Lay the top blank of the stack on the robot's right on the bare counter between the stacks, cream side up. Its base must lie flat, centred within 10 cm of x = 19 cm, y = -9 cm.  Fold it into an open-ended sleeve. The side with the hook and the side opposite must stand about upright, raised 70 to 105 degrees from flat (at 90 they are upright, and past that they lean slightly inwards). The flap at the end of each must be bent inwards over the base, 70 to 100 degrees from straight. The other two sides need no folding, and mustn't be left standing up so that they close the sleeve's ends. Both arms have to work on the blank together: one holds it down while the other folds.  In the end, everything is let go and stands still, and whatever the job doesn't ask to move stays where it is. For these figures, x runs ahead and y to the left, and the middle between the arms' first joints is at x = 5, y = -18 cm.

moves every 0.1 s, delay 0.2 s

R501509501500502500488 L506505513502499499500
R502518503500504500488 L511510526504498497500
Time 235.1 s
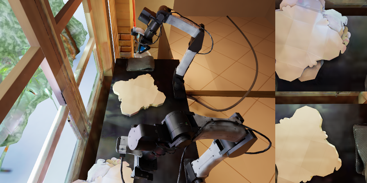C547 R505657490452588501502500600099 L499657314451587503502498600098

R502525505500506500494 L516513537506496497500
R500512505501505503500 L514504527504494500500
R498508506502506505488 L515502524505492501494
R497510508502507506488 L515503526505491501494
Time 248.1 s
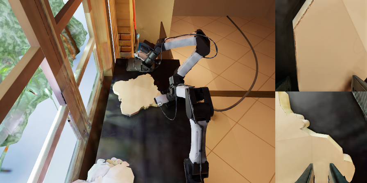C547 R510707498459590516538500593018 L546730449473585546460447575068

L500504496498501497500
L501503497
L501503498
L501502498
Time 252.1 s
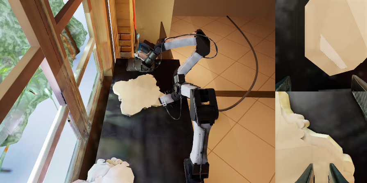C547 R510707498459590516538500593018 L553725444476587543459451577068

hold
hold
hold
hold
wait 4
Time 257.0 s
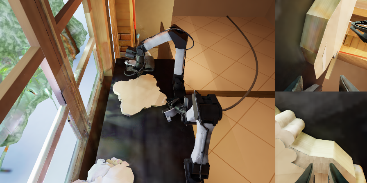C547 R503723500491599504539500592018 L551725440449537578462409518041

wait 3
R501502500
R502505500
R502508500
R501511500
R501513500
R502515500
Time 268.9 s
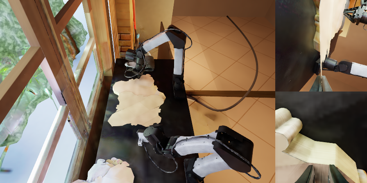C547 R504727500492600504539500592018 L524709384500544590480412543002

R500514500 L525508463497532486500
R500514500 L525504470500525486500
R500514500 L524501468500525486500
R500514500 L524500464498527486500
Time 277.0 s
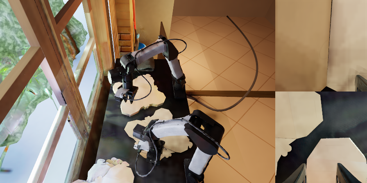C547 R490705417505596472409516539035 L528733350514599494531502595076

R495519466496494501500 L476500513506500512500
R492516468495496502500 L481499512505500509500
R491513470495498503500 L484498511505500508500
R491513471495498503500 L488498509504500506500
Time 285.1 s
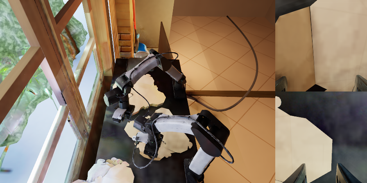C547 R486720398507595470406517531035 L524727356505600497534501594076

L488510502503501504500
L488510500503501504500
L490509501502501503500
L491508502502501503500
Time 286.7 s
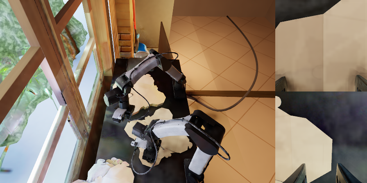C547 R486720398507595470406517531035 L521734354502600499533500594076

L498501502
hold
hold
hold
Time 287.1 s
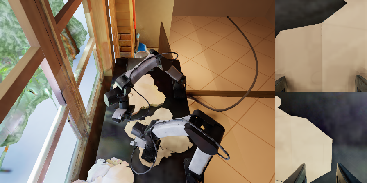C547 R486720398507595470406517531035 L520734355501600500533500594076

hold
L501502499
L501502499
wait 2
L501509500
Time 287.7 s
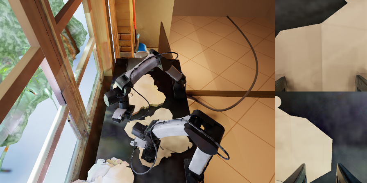C547 R486720398507595470406517531035 L520735354501600500534500594076

L500512500
L501515500
L502515499
L502516499
L502516499
L502516499
L502515499
L502515499
L502515499
L502514499
L502514499
L502514499
L502514499
L502513499
L502513499
L502513499
L502513499
R500503501 L502513499
R500506502500501499500 L502512499
R500509503 L502512499
R501512503 L502512499
R502514504500501499500 L502512499
R502517505500502498500 L502512499
R503518506500502497500 L502511499
R501514505 L502511499
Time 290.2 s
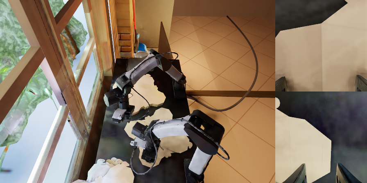C547 R487722399507595470406517530035 L520735354501600500534500594076

R501515505 L502511499
R502517505 L502511499
R503519504 L502511499
R503519503 L502511499
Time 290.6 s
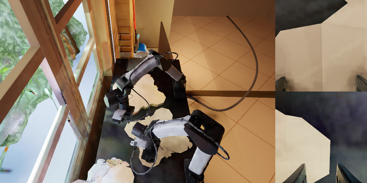C547 R486724399507595470406516531035 L520735354501600500534500594076

R503519503 L502510499
R504518503 L502510499
R504518504 L502510499
R504518504 L502510499
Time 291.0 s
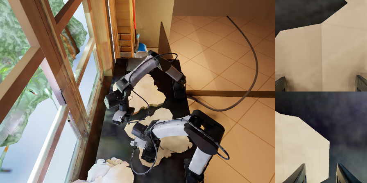C547 R486727399507595470406517531035 L520735354501600500534500594076

R503517503 L502510499
R503517503 L502510499
R504516503 L502510499
R504516504 L502509499
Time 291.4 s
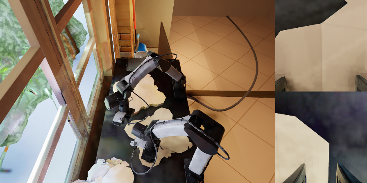C547 R486729399507595470406516531035 L520735354501600500534500594076

R504516504 L502509499
R504516504 L502509499
R505516504500501497500 L502509499
R505516504500501497500 L502509499
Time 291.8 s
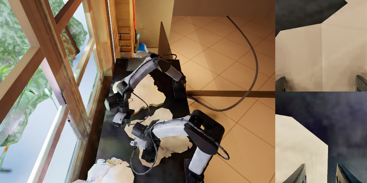C547 R486731399506595469406516531035 L520735354501600500534500594076

R505516504 L502509499
R505516504 L502509499
R505516504 L502509499
R505516504 L502508499
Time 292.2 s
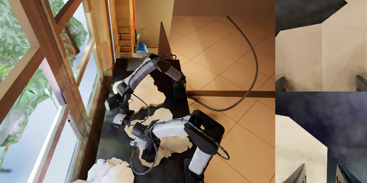C547 R486734399507595470406516531035 L520735354501600500534500594076

R505516504 L502508499
R505516504 L502508499
R500500500500500500500 L502508499
R500500500 L502508499
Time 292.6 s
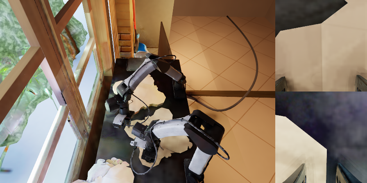C547 R485734399506595469406516531035 L520735354501600500534500594076

L502508499
L502508499
L502508499
L502508499
L502508499
R507502501500501499500 L502508499
R514502502500502497500 L502508499
R518502501501502497500 L502508499
R522503502501502497500 L502508499
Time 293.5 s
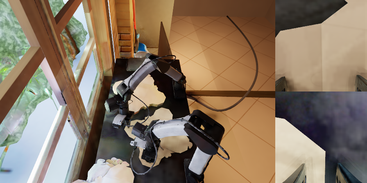C547 R485734398506595469406516531035 L520735354501600500534500594076

R521502501501501497500 L502508499
R523502501501500496500 L502508499
R521501501502500496500 L502508499
R520500502502500496500 L502508499
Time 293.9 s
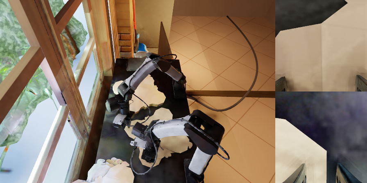C547 R486734398504595468407516533035 L520735354501600500534500594076

R519498502502500496500 L502508499
R519496502502500496500 L502508499
R519493502502499497500 L502509499
R519489503502499497500 L502509499
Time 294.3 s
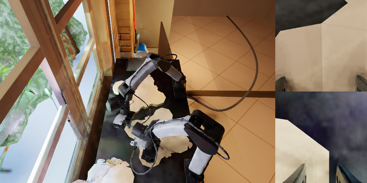C547 R486734398504595468407516533035 L520735354501600500534500594076

R518484503502499497500 L502509499
R517480504501500497500 L502509499
R517474503501500497500 L502509499
R516468502 L502509499
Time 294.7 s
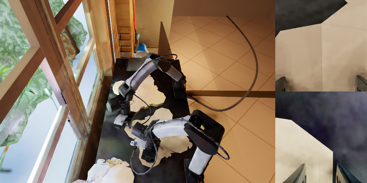C547 R488734398506595469407517533035 L520735354501600500534500594076

R513469500 L502509499
R511470499 L502509499
R511473499 L502509499
R511476499 L502510499
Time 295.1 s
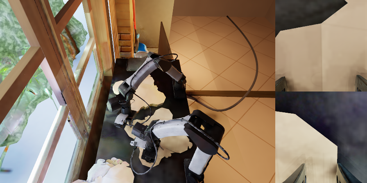C547 R489733399507595470407518533035 L520735354501600500534500594076

R511477499 L502510499
R511477499 L502510499
R510479499 L502510499
R509487499 L502510499
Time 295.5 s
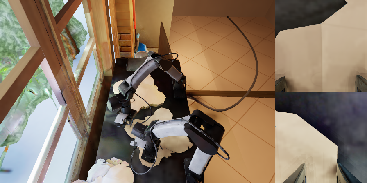C547 R489730399507595469407517534035 L520735354501600500534500594076

R508497499 L502511499
R506504500 L502511499
R505506500 L502511499
R505506500 L502511499
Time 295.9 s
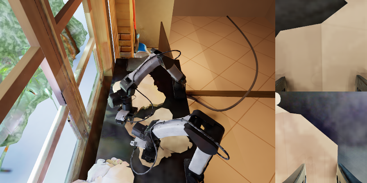C547 R490725398505595468407516533035 L520735354501600500534500594076

R505505500 L502512499
R505505500 L502512499
R505505500 L502512499
R504505500 L502513499
R504505500 L502513499
R504505500 L502513499
R504505500 L502514499
R504505500 L502514499
R504505500 L502514499
R504504500 L502514499
R503504500 L502514499
R503504500 L502514499
R497501502499500496505 L502514499
R490497505497500494505 L502514499
R490505504493500490500 L502513499
R489513505489501488500 L502514499
R491513504487502487500 L502514499
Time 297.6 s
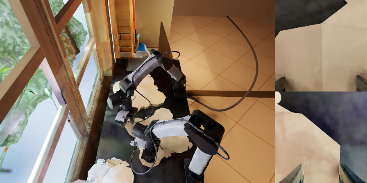C547 R490726398511594469408522534040 L520735354501600500534500594076

R493509502486502487500 L502513499
R493499499485502489500 L502513499
R497492497485502489500 L502513499
R502489495488502493500 L502513499
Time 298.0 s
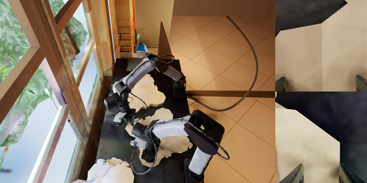C547 R491732399524589461414538533040 L520735354501600500534500594076

R507490493490501496500 L502514499
R509486493492500498500 L502514499
R510480492492500498500 L502513499
R510472491492500499500 L502513499
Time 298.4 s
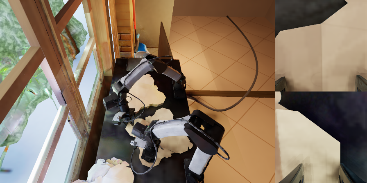C547 R492733400528586457417544533041 L520735354501600500535500593076

R511466490492500499500 L501513499
R513461488492500499500 L501512499499497499500
R515458487492500499500 L501512499499497499500
R516458487493500500500 L501512499499497499500
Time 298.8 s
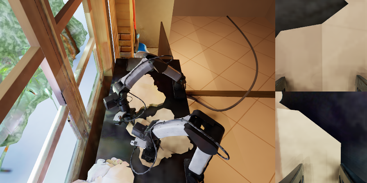C547 R493731400529585456417545533041 L521735354501600500536500593076

R512461490494500502500 L501511499499497499500
R509465493494500503500 L501512499499497499500
R503468496495501505500 L501512499499497499500
R489468501495503507500 L501513499499497499500
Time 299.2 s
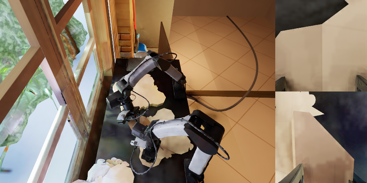C547 R502723395536582455420551530041 L521735354501600500536500593076

R479466503495504510500 L501513499499497499500
R475470503495504511500 L501513499499497499500
R473471501494503512500 L501513499499497499500
R471471499493503513460 L501513499499497499500
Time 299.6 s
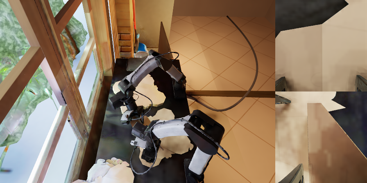C547 R506722395540581457422555531041 L521735354501600500536500593076

R470472499493503514460 L501513499499497499500
R470474499493503514483 L501513499499497499500
R469475500493503515500 L501512499499497499500
R472476498493502514500 L501512499499497499500
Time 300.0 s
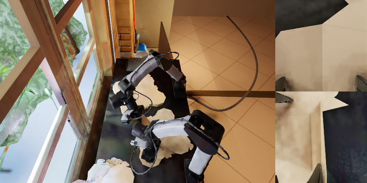C547 R507721396541581457423556531002 L521735354501600500536500593076

R473477498493502514500 L501512499499497499500
R474480498494502513499 L503512498499498498500
R476484498495503511499 L506511496498498497500
R477488498495503509499 L509513494497498496500
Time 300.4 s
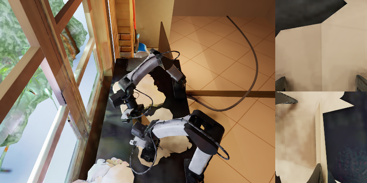C547 R506717396538582456421553530002 L518735356497600502535499594076

R480490497495503507499 L512513493496499495500
R483492496495502506499 L514513491496499494500
R488493495495501505499 L517513489495499492500
R491494494496500504499 L520514488494499491500
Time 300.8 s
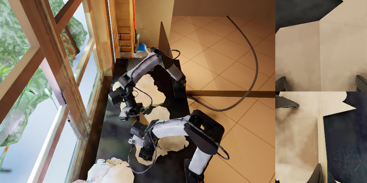C547 R503716397534583455419550531002 L515734358493600505534497594076

R494495494497500503499 L522515487494499490500
R496496495497500503499 L523517486493499490500
R497498495497500502499 L524518486493500490500
R498498496 L524519486493500489500
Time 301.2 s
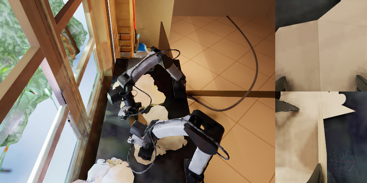C547 R501715396532583454418548531002 L514734358492599506534497594076

R500499497 L525520485493500489500
R501500498 L526520485493500489500
R501500498 L526520485492500489500
R502500499 L526520485492500489500
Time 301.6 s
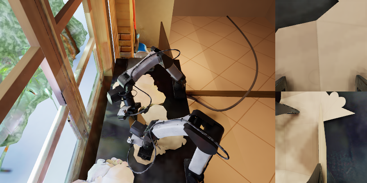C547 R500715396530583453417547530002 L514734358491599506533497594076

R503500499 L527520484492500488500
R503500499 L527521484492500488500
R503500499 L527520484493500488500
R503500500 L527520485493501488500
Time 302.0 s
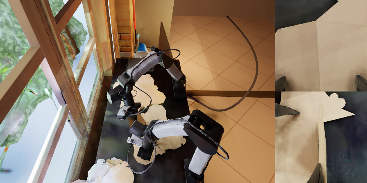C547 R500715395529583452417547530002 L513734358491599507533497594076

R501504500500499499499 L527520484492501488500
R500507501 L527520484492501488500
R499509501500498500499 L527520484492501488500
R498510502502498503499 L527520485492501488500
R497512502503499506499 L527520484492501488500
R496513503505499511499 L527520484492501488500
R495514503507499516499 L527520484492501488500
R494514503510499521499 L527520484492501488500
R494515502512499524499 L527520485492501488500
R494515502513500525499 L527519485493501488500
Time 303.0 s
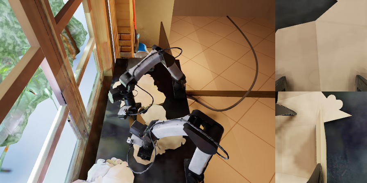C547 R499715396521585452412538529002 L513735358491599506533497594076

R493516503514501526499 L528519484493501488500
R492517503512501520499 L528519485493501488500
R491517504511502514499 L528520484492501488500
R490518504510502509499 L528520484492501488500
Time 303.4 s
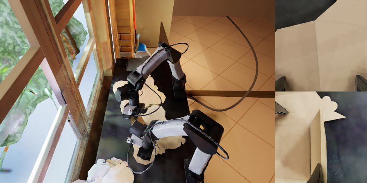C547 R501715395504590456406519529002 L513735358490599506533497594076

R490518504509502508499 L528520484492501488500
R491517504509502507499 L528520484492501488500
R491517504509502507499 L528520484492501488500
R493516504508502506499 L528520484492501488500
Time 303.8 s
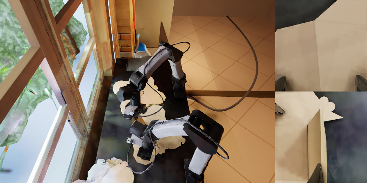C547 R500715395501590457406515529002 L513735358490599506533497594076

R493516505507502504499 L528520484492501488500
R495514505506502502499 L528520484492500488500
R497512505505502501500 L528520484492500488500
R498511504504502499500 L528520484492500488500
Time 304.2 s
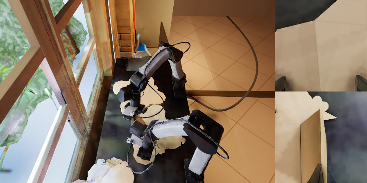C547 R498716395497592460405509529002 L513735358490599506533497594076

R500511503503502498500 L528520484492500488500
R501510503502501498500 L528520484493500488500
R502510502502501497500 L528520484493500488500
R503508502502501497499 L528520484492500488500
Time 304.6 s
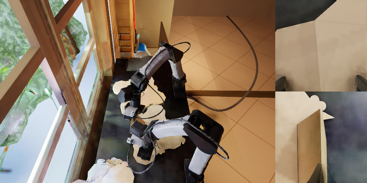C547 R498717395495592462405507530002 L513735358490599506533497594076

R503507502502501497500 L527520485493500488500
R504505502501501497500 L528520485493500488500
R505503502501501497500 L528520485493500488500
R505502502501500497500 L528520485493500488500
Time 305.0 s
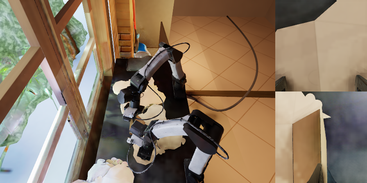C547 R497718396493593463405505531002 L513735358490599506534498594076

R505502502501500497499 L528520485493500488500
R505502502 L528521485493500488500
R505502502 L528521485493499488500
R505501502 L528520486494499488500
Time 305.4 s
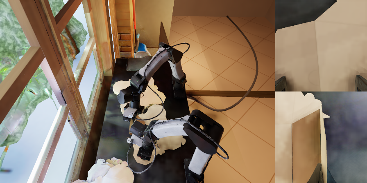C547 R497718396494593463405506531002 L513735358490599505534498594076

R505501502 L528520486494499488500
R505501501 L527520486494499488500
R505501501503500505500 L527520486494499488500
R506502501505500513500 L527521486494499488500
R504502503508500520499 L527521486494499488500
R506497501509500525500 L527520487494499488500
R508492499509499527500 L527519487494499488500
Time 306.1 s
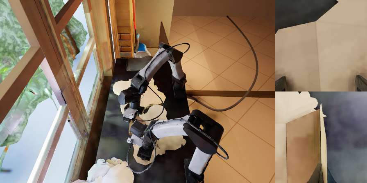C547 R496722397486593467406498533002 L513735358490599505534499594076

R508492500509499527500 L527519487494499488500
R506492500509499527500 L528520487494499488500
R505493500509499527500 L528519487494499487500
R504493499508499526500 L528518487494498487500
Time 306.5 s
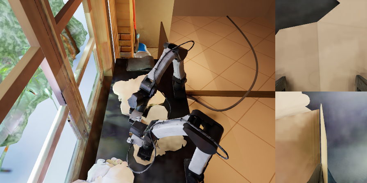C547 R498722396463589475409471531002 L513735358490599505535499594076

R504492499507499525500 L528517487494498488500
R503490499506499522500 L528516487494498488500
R502488499505499520500 L528516487495498488500
R502485498503498515500 L528516487495497488500
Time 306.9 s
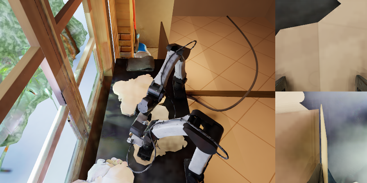C547 R499724397446583482417452527002 L513735358490599505536499593076

R501485497501498511500 L528516487495498488500
R500485497500498508500 L528517487495497488500
R500485497500498507500 L528517487495497488500
R500485497500498506500 L528517487495497488500
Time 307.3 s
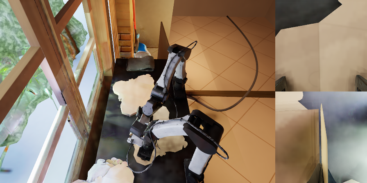C547 R499725397439578485421444525002 L513735358490599505536499593076

R500485497500498506500 L528518487495498488500
R500485498499498506499 L528518487495498488500
R499487498499498505499 L528517487495497488500
R498489498499498503499 L527517488495497488500
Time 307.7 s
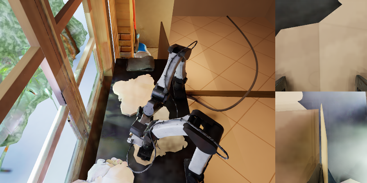C547 R500724397437576485423441525002 L513735358490599505536499593076

R497493499 L527517487495498488500
R496495499 L528517487495498488500
R496495499 L528517487495498488500
R497496499 L528517487495498487500
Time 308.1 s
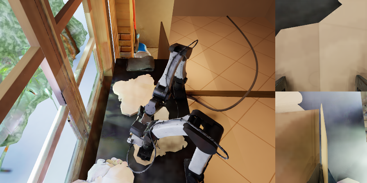C547 R500722396436575484424441525002 L513735358490599504535499594076

R497496500 L528517487495498487500
R497497500 L528517487495499487500
R498498500 L528517487495499487500
R499499500 L528517487495499487500
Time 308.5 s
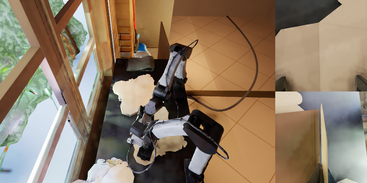C547 R500721396436575483424440524002 L513735358490599505535499594076

L528517487495499487500
L528517487495499487500
L528517487495499487500
R501498499500501501499 L528518487495499487500
